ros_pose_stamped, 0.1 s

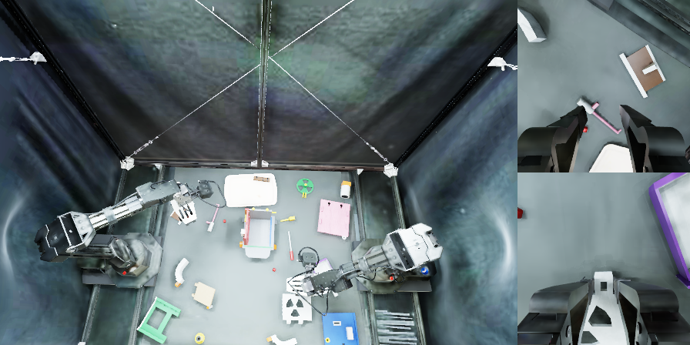R -95 -168 29, 1 9 -100, -2 -100 -9, 20. L 146 269 170, 0 0 -100, 87 50 0, 33. Camera -212 12 1254, 44 -1 -90, 2 -100 2
right_pose: {position: {x: -0.0952, y: -0.1682, z: 0.0288}, orientation: {x: -0.999, y: 0.012, z: -0.005, w: 0.045}}
right_gripper: {position: 0.0197}
left_pose: {position: {x: 0.1458, y: 0.2685, z: 0.1705}, orientation: {x: -0.499, y: -0.866, z: -0.001, w: 0.002}}
left_gripper: {position: 0.0329}

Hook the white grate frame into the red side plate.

right_pose: {position: {x: -0.0887, y: -0.1615, z: 0.0518}, orientation: {x: -0.994, y: -0.030, z: 0.003, w: 0.101}}
right_gripper: {position: 0.0004}
left_pose: {position: {x: 0.1458, y: 0.2687, z: 0.1704}, orientation: {x: -0.499, y: -0.866, z: -0.002, w: 0.002}}
left_gripper: {position: 0.0335}
